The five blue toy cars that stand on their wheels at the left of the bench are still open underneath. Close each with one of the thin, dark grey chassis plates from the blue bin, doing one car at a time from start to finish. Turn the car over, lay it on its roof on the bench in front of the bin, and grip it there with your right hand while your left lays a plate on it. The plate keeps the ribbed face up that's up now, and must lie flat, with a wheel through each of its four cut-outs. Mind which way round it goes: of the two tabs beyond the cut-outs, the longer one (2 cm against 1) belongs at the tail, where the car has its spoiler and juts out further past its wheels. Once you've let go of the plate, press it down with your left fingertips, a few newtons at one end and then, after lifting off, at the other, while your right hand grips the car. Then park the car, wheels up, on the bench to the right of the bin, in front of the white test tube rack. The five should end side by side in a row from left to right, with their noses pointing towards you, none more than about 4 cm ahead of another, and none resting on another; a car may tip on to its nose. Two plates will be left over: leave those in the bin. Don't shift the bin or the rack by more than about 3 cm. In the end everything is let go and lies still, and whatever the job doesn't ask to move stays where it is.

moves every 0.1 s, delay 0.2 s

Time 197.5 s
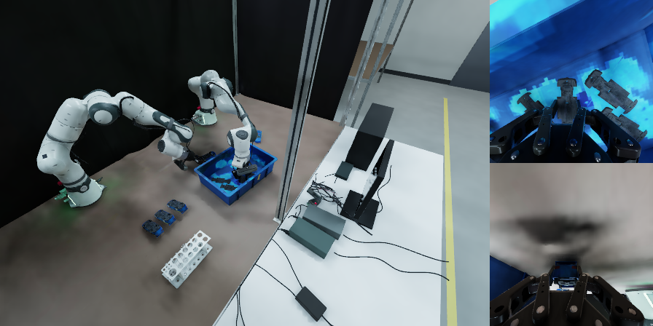C542 R426751541552572546434500575050e330621488 L498754494500600499408500461044e453645599

L498506502
L498506502
L498506502
L498506502
L498506502
L498506502
L498506502
L498506502
L498506502
L498506502
L498506502
L498506502
L498500502
L498495502
L497479503
L496463504501501500490
L488440513501507500490
L479420523501513500490
L462408542502523500490
L449403561503531500490
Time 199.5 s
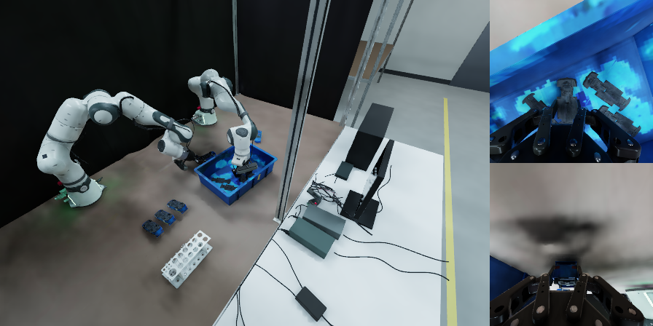C542 R426751541552572546434500575050e330621488 L498747492501600498406500465044e452641601

L436413581504539500490
L429426595504544499490
L427448603503547497490
L429466605501548496490
L433483602500548495490
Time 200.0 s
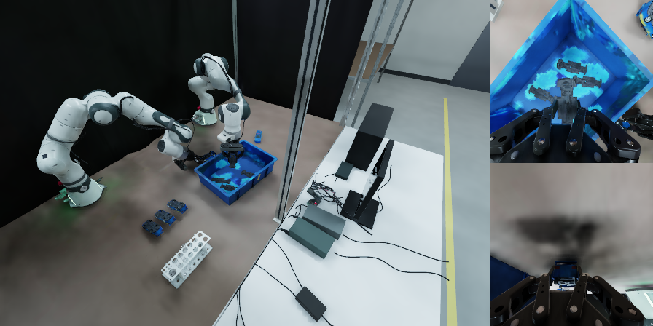C542 R426751541552572546434500575050e330621488 L479717504496600497400496508044e445612615

L437493599500547495490
L447509587500540495490
L456522576499533496490
L471540558499523497490
L482553544499515498490
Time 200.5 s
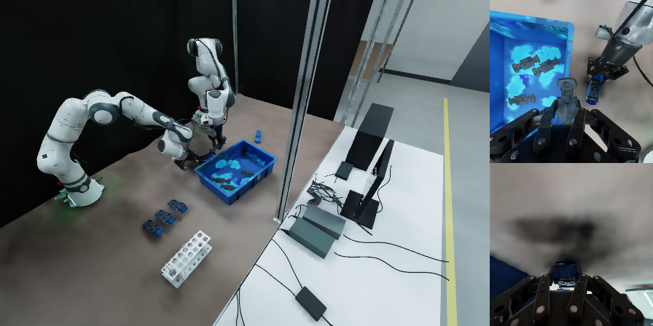C542 R426751541552572546434500575050e330621488 L454713531496600499422497562044e435593636

L492546531500508498490
L498536521500504498490
L501520513500503497490
L503509510500502497490
L504501510500502497490
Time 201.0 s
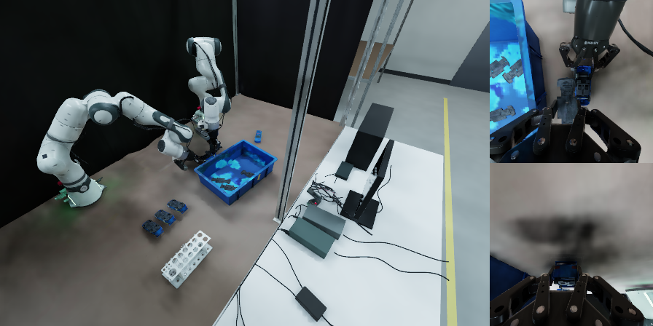C542 R426751541552572546434500575050e330621488 L447729542495600498433498574044e434592637

L504498510500502497490
L504498510500502496490
L503498509500502496490
L502498509500501497490
L500497509
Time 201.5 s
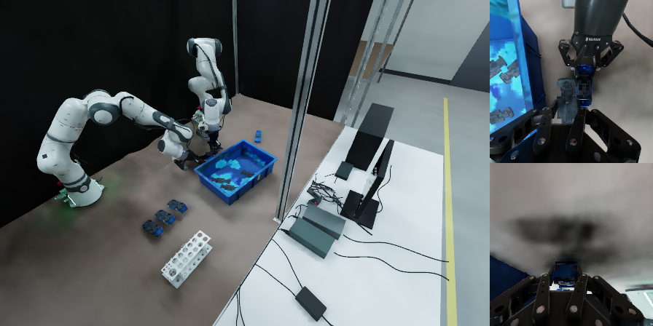C542 R426751541552572546434500575050e330621488 L447731542496600499434498575044e435593636

L500496508
L500495506
L500495504
L500496502
L500498501
